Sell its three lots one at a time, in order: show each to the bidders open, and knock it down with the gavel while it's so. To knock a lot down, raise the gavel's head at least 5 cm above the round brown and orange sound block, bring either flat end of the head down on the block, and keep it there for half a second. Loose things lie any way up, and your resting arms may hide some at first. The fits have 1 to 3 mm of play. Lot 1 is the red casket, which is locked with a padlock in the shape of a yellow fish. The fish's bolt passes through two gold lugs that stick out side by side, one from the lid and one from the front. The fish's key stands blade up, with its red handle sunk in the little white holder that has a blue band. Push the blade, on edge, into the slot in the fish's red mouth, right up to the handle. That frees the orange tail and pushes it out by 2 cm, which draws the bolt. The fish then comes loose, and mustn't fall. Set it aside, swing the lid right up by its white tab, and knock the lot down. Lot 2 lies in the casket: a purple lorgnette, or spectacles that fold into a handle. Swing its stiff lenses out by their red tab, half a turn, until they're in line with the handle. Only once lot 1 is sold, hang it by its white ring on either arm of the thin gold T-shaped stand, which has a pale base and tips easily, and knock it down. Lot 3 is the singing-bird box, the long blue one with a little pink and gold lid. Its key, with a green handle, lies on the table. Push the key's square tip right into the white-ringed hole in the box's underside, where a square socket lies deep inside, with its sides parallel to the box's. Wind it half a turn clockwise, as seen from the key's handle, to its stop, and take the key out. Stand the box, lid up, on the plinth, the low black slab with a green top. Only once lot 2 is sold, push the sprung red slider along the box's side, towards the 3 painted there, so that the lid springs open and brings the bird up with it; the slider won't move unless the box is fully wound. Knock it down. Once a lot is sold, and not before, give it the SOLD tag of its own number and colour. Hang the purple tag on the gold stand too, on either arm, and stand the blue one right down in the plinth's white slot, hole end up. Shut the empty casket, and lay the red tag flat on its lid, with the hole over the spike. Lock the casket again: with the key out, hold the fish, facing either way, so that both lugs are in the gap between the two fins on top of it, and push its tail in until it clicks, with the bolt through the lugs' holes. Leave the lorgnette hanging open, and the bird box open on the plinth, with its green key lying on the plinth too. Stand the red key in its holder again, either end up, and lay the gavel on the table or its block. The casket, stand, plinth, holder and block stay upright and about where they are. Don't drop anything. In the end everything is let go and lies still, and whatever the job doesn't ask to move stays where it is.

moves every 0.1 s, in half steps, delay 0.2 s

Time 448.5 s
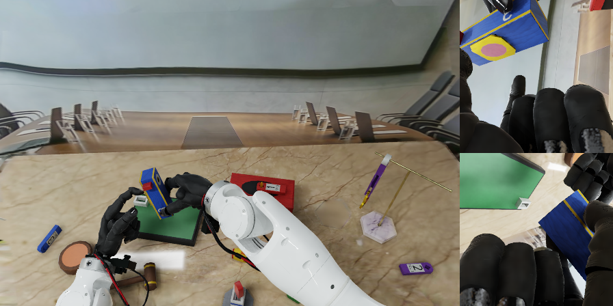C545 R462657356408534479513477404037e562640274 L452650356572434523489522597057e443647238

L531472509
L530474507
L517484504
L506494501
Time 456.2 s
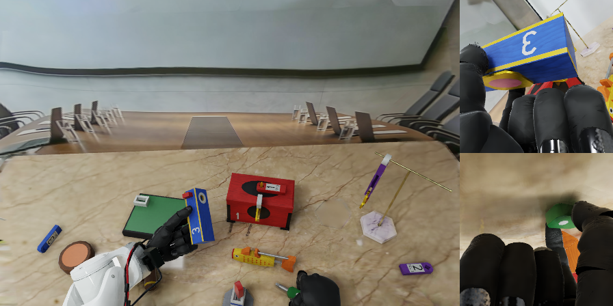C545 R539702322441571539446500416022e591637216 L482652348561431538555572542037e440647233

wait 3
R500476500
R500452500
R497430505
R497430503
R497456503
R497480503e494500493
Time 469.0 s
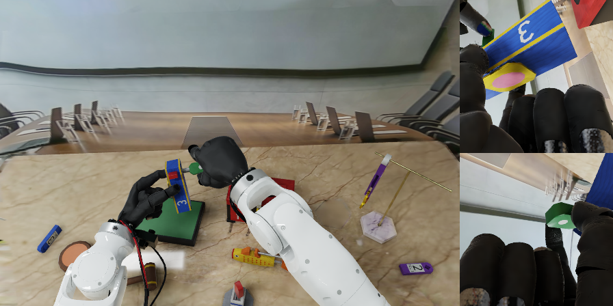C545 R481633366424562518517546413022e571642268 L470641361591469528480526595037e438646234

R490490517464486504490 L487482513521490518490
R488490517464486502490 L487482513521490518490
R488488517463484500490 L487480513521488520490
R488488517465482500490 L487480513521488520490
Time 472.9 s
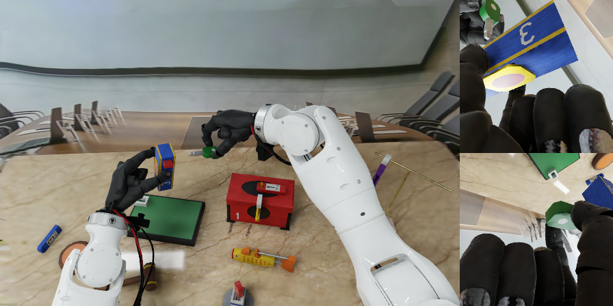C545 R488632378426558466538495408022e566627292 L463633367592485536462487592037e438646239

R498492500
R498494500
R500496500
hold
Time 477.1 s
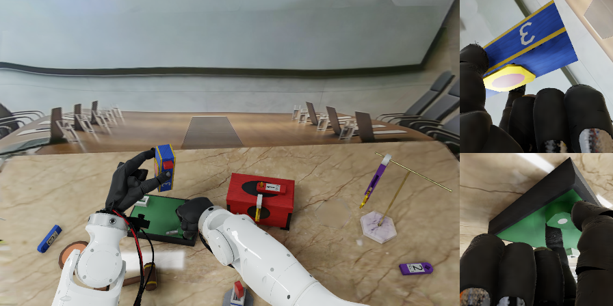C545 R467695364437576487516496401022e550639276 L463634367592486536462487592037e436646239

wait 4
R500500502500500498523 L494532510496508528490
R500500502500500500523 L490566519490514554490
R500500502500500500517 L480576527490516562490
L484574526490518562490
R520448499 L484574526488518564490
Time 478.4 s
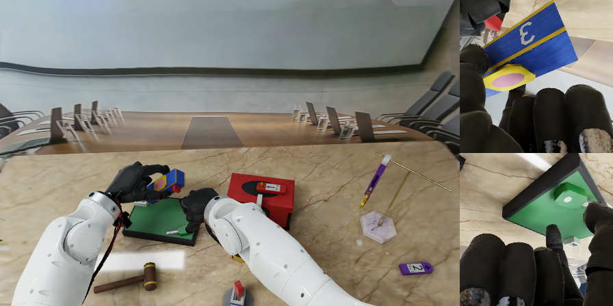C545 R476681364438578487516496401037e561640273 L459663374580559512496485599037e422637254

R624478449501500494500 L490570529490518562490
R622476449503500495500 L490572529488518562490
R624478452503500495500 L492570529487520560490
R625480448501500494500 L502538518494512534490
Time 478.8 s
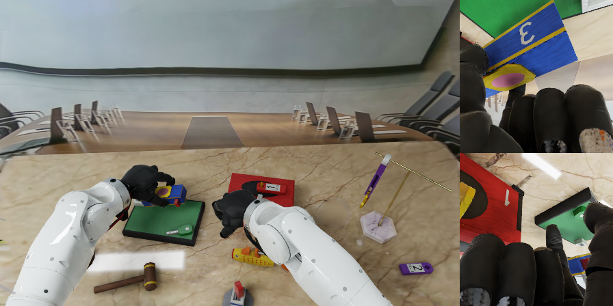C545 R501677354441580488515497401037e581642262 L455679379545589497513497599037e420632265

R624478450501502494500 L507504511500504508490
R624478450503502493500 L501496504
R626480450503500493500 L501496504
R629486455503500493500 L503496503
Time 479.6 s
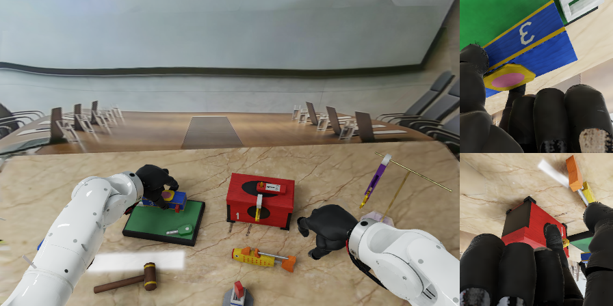C545 R555670337448585491515498401037e616623236 L455684382531595493518502598037e422629272

R638536501500502492500
R639540505500504492500
R639540505500504492500
R637538505500504492500
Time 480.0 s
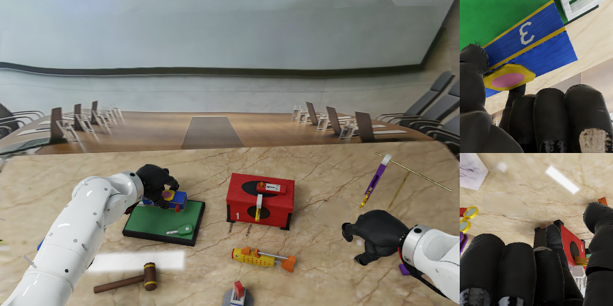C545 R582676338452588492514499401037e623614231 L455684382531595493519502598037e422629272

R637538505500504492500
R637538505501502494500
R638534509501502494500
R636534511501504494500
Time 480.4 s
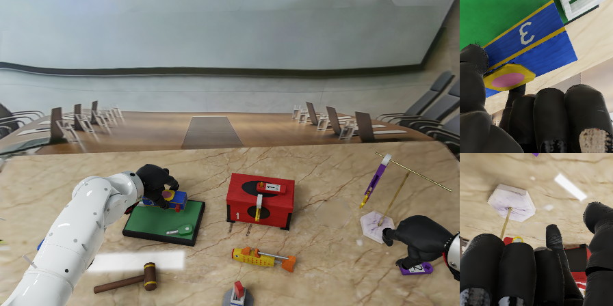C545 R605683338456590493514499401037e624611233 L456684382531595493519502598037e422629272

R634534512503504493500
R580520508
R528504504
hold
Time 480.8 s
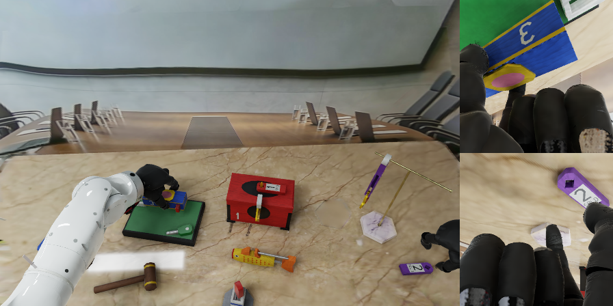C545 R629689340460592495512500401037e625611239 L456684382531595493519502598037e422629272

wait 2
R489522496500504500500 L498516500
R480538492500508500500 L496528501
R479540489499506502500 L498530499
R483534490499504502500 L498524500
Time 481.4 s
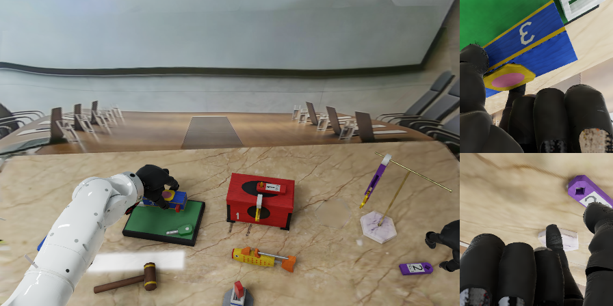C545 R628692340460592497509501400037e624613240 L455687382531595493519501598037e422629272

R488530494 L498522500
R489524496500504500500 L498520500
R492518500 L500518500
R492516500 L500512500
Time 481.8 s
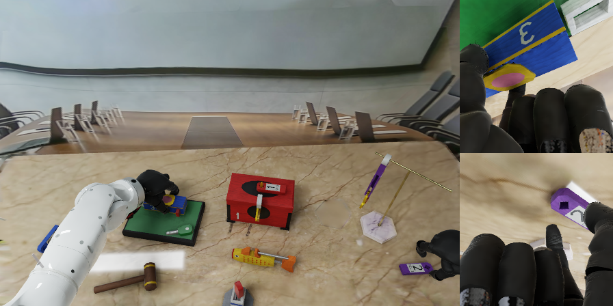C545 R625698339459591497506500400037e622616239 L455691382531595493519501598037e423630273

R492516500 L500510498
R494514501 L498508500
R494514501 L498508500
R496512501 L498506500
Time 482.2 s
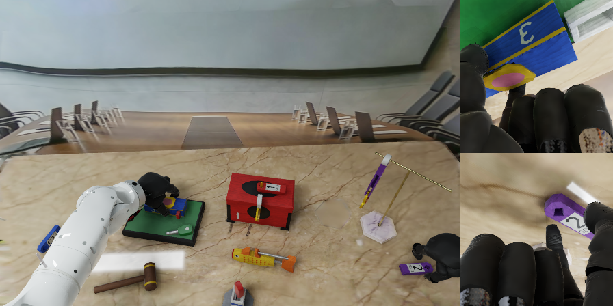C545 R623701338459591497506500400037e621618239 L455693382531595493519501598037e424630274

R499508502
R499504502
hold
hold
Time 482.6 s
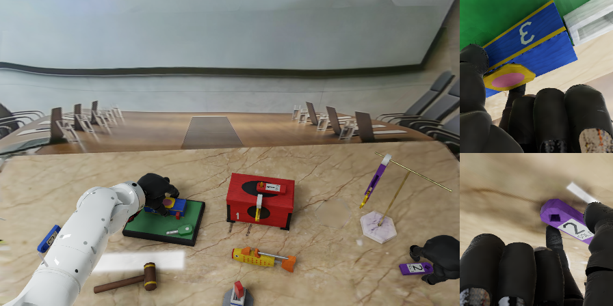C545 R623702338459591497506500400037e620619239 L454694382531595493519501598037e424630274

hold
R500500500500502500461 L500502500500500500525
R500500500500502500461 L500502500500500500525
R500500500500500500482 L500502498498500500521
R500502498500500500482
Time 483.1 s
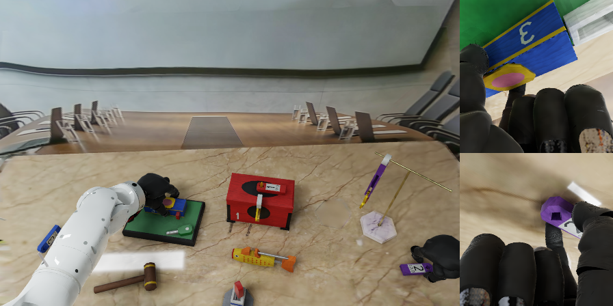C545 R623702339459591498506500400023e620619239 L454694382531595493519501598053e424629274

R500502498500500500482
hold
hold
hold
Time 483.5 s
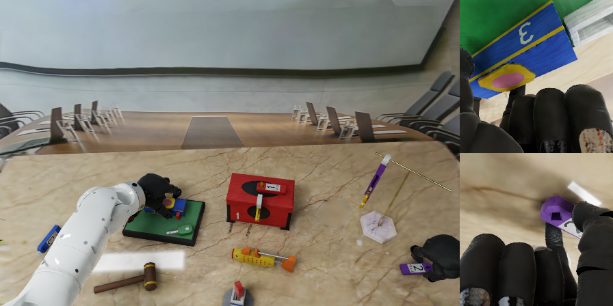C545 R623702338459591498506500400023e621618239 L454693382529595492518503598054e423629273

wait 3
L497454503502498510500
L491408504505498519500
R505448495503498495490 L519418504513500540500
R510396491506496488490 L548462495516500560500
R533378476515484468490 L582492481513504565500
R545394455524476451490 L589492483515504562500
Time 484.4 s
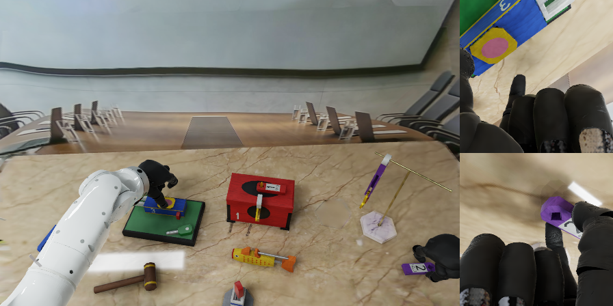C545 R624693338462593499506502400022e623612234 L455682382501600498515502599054e423630272

R550410441525474447490 L557494491508504535500
R550408443525474447490 L532496497502504508500
R551418455527476447490
R545430465529478448490
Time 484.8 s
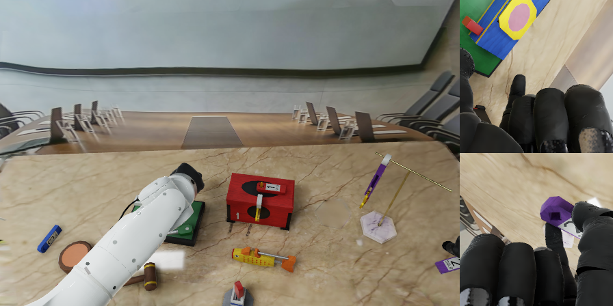C545 R636671327503599515530514406022e626597218 L466681380475597504517500599054e428632274

R529464485527478449490
R518490500527478449490
R500524518527476449490
R492552529525476449490
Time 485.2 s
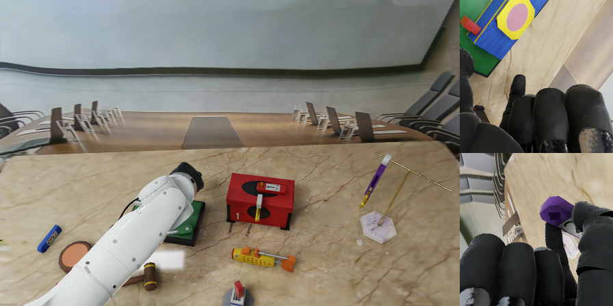C545 R642663325532588536549517415022e624595211 L466681380475597504516500599055e428631274

R484570545525476449490
R482578554525476449490e510558578
R481584558525476449490e491584576
R482580562525478449490
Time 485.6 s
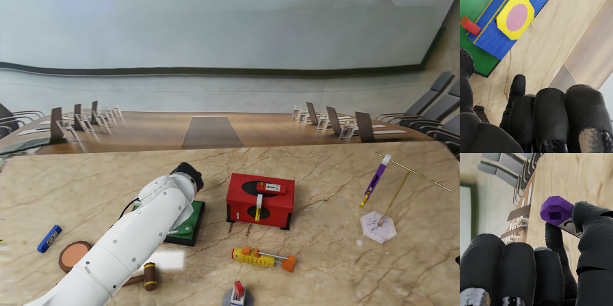C545 R640676332554561558569508428022e625602219 L466681380474597504516500599055e428631274

R489546542516488472490
R499512521505498495490
R504494509
R501496506
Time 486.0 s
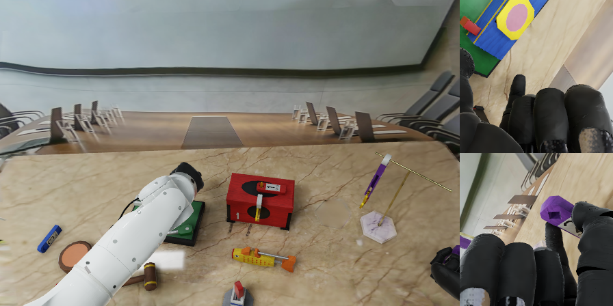C545 R637686340558541570577499436022e622614228 L466681380474597504516500599055e428631274

R503496503
R503496505
R503498503
hold
hold
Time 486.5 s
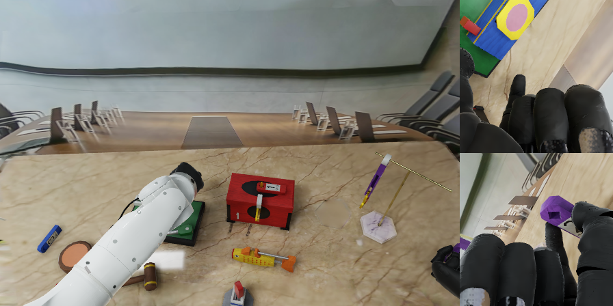C545 R638686340558541570577499436022e622614229 L466681380474597504516500599055e428631274

hold
R500510500502502500490 L500522500501500498492
R498520500 L500546498501498498492
R498526500501502498490 L499556494
R498522500 L503552495
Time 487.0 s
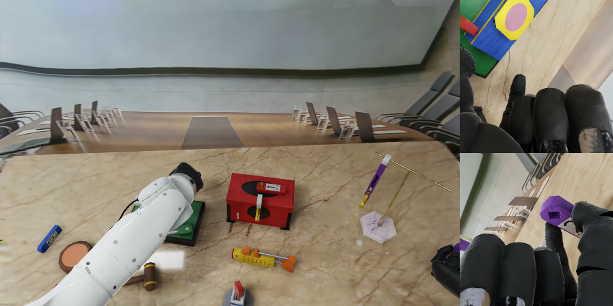C545 R638688340559540570577499436022e621615229 L465684381475597505515499599050e429632274

R498518500 L498538500
R500514500 L494532499
R500506500 L488516501
L486506501
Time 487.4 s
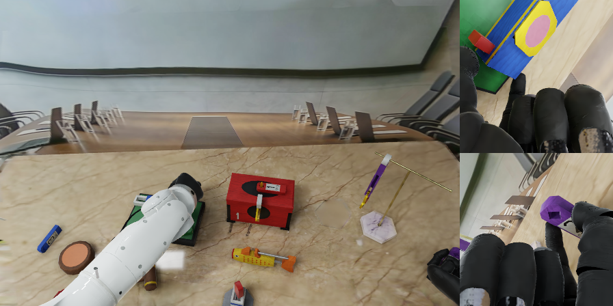C545 R638692340560539570576499435022e619619230 L465692381475597505515499599050e430633273

L482502502
L480502503
L486500501
L492500500
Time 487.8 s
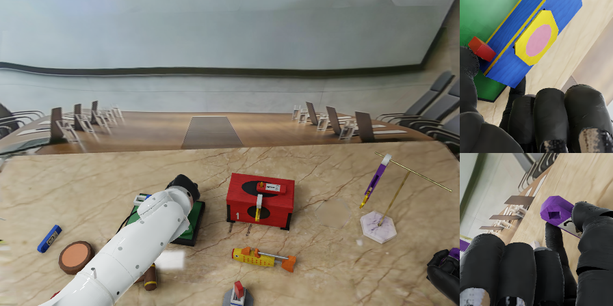C545 R638692340560539570576499435022e619619230 L462693381475597505516499599050e430633273

L506498499
L518498498
L526480496
L526464498
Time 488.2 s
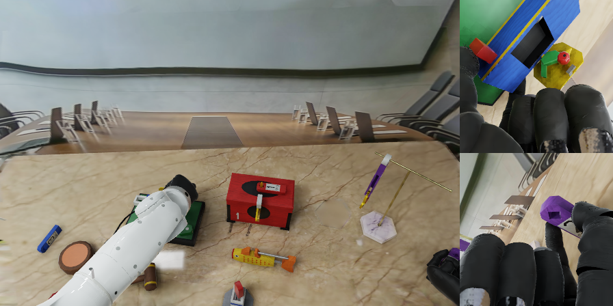C545 R638692340560539570576499435022e619619230 L462693381475597504515500599050e429633273

L520462499
L513466501
Re506492507 L508472500
Re508492506 L504474501
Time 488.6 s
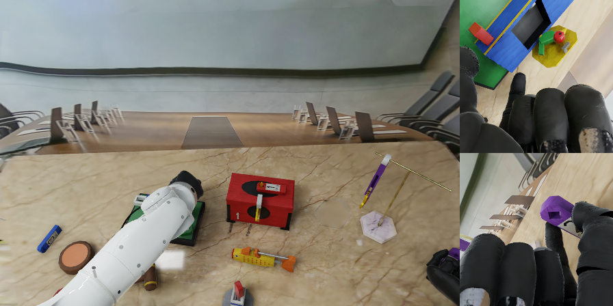C545 R637692340560539570576499435022e619619231 L466688380475597504515500599050e430633274

L504480501
L504482501
L504482501
L504482501
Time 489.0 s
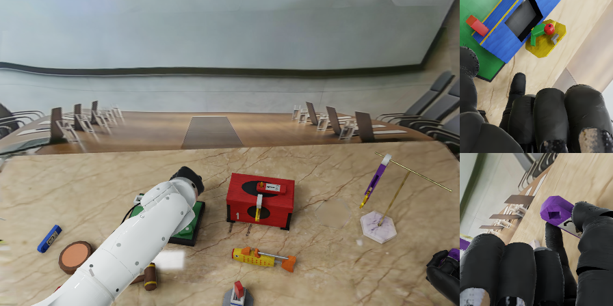C545 R637692340560539570576499435022e619618231 L467684380475597504515500599050e429632274

L504482501
L504488499
L502494500
hold
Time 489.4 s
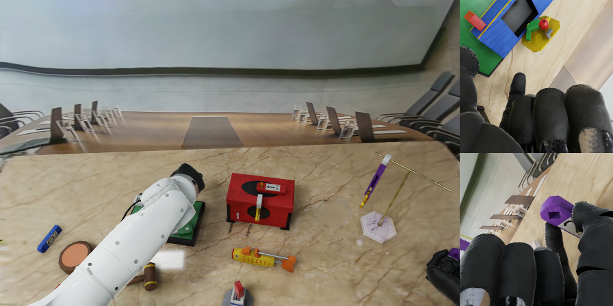C545 R637692340560539570576499435022e620618231 L467681380475597504515499599050e428632273

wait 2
R500500500500500500532 L470506460501492485488
R500500500500500500532 L438514418501482471488
R500500500500500500524 L412524395500478465500
R500502500500500500505 L415524391500480465500
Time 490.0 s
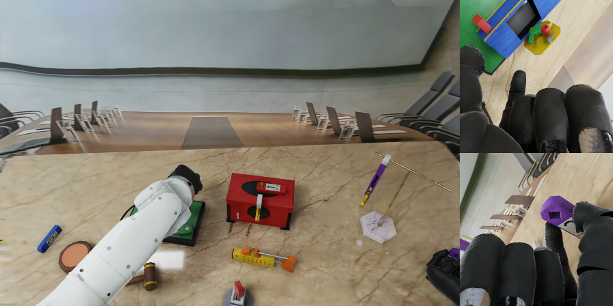C545 R637692340560539570576499435044e620618231 L462681373485599504509497600037e423633265

L413522393501480467500
L415524392501478467500
R502496500499516504500 L413526391499478467500
R502492501498532511500 L414526389499480467500
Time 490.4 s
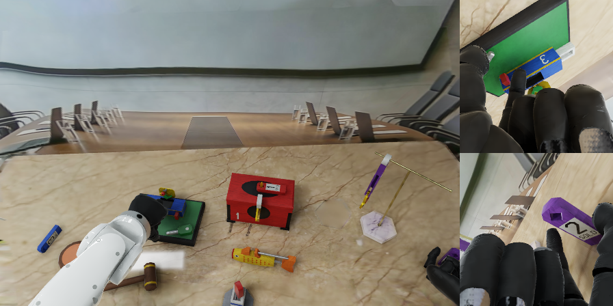C545 R638692340562540568575499433048e619618230 L445685350515599505492496600037e408630238

R496492499499536513500 L411524391499478467500
R497496497499536513500 L412526389499478467500
R499500496501538512500 L445518431498488484500
R498502499500538510500 L477512471
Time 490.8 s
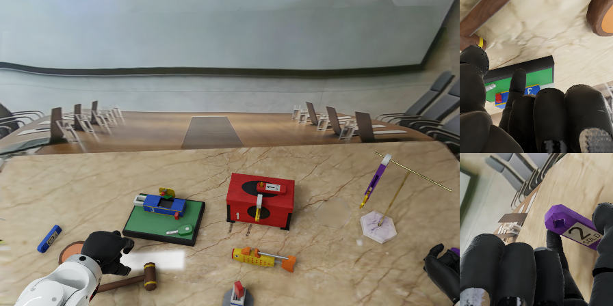C545 R639690341572545553557503418048e618620228 L431688332537593509478499598037e402623222

R496502501499538513500
R497496505501536512500
R497498505503536512500
R499500504501538512500
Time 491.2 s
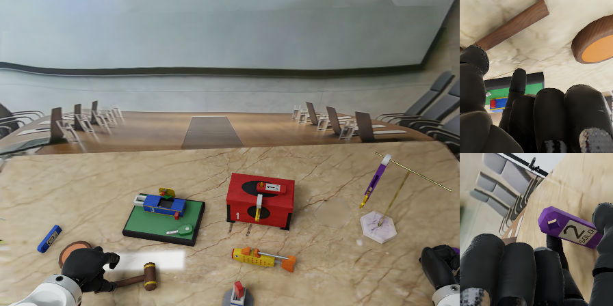C545 R639691340580551531532506406048e612625227 L428690328537593509477500597037e400619216

R497498507501538512500
R497496507503538512500
R499500504501538512500
R499500506501538512500e467530536
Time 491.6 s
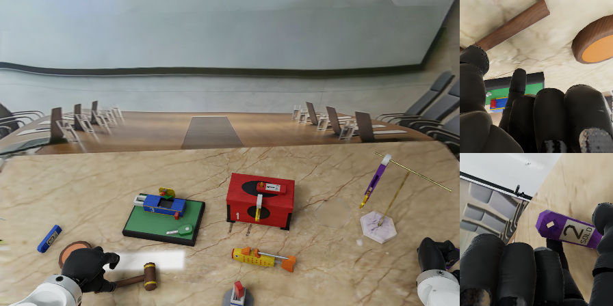C545 R639692339581558505501507400048e605633231 L428690328537593509477500597037e400619216

R501500506500538510500
R497502505500536510500
R495508505501536512500
R497508507501538512500
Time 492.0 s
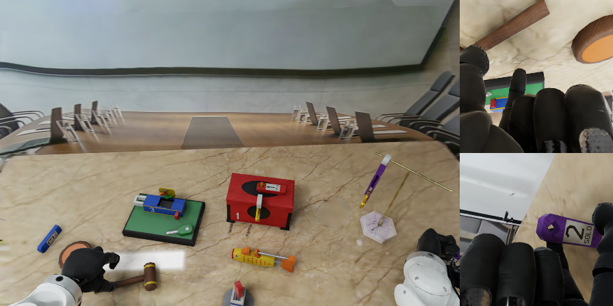C545 R639693340576563486477506403048e598638238 L428690328537593509477500597037e400619216

R498510509501540512500
R496512509501538512500
R496514509499538513500
R498514509499538513500
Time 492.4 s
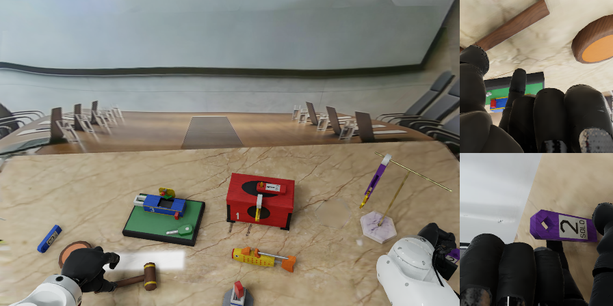C545 R639695340562570464448503415048e588642251 L428690328537593509477500597037e400619216

R500506508501522506500
R499502504500508502500
R500502498
R500500500
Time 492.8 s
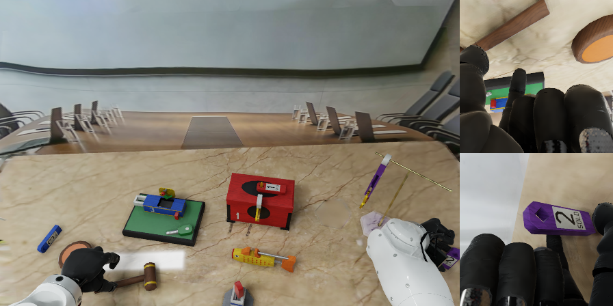C545 R638696341554572456437500422048e584643259 L428690328537593509477500597037e400619216

hold
hold
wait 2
R500502500500500500460 L506520501
R500502500500500500460 L515540503
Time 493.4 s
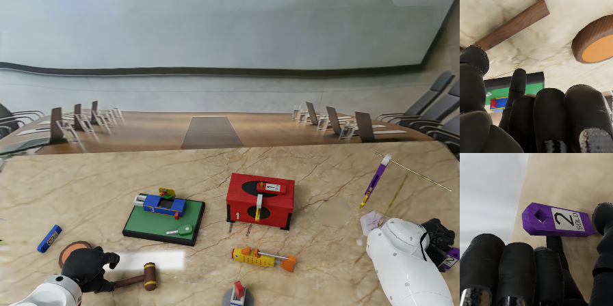C545 R638696341554572456437500423037e584643259 L428690329537593509477500597037e401621216

R500500500500500500475 L519552502
R500498500502500500494 L519548504500496498500
R500498500502500500495 L515540505
R500500500500500500495 L515538503
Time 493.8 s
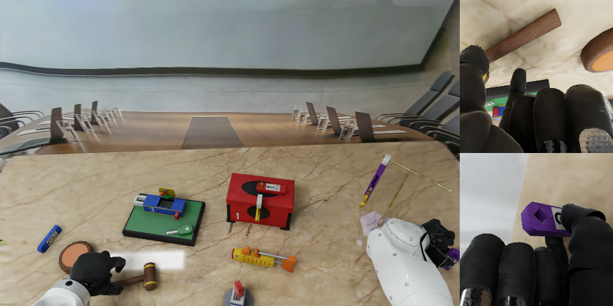C545 R638697341554572456437500423009e584643259 L431698329536593509477500597037e404624217

L507522503
L504510501
hold
hold
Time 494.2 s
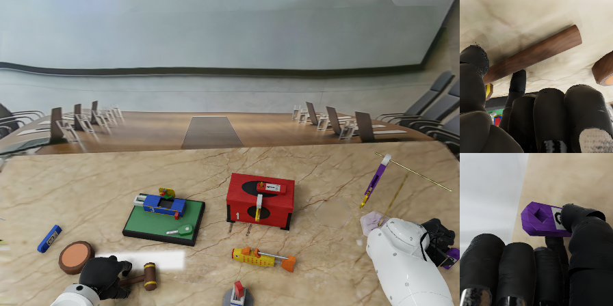C545 R638696341554572456436500423009e584643258 L433702330537592509476500597037e406627219

R498452500500488500495
R494402501500478500495
R494396501504458499495
R490418500504442499495
